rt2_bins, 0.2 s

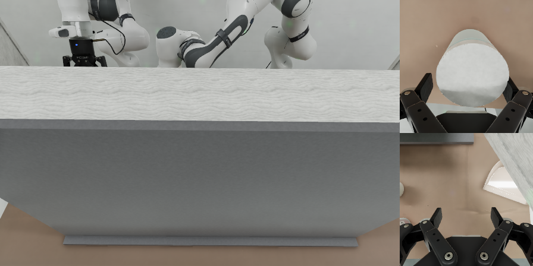R 374 -446 273, 47 0 -88, 0 -100 0, 87. L 282 -144 93, 0 1 -100, 11 -99 -1, 88. Camera 1055 -30 879, -60 0 -80, -1 100 1

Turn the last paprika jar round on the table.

0 128 128 128 128 128 128 0 128 128 128 128 128 128 0
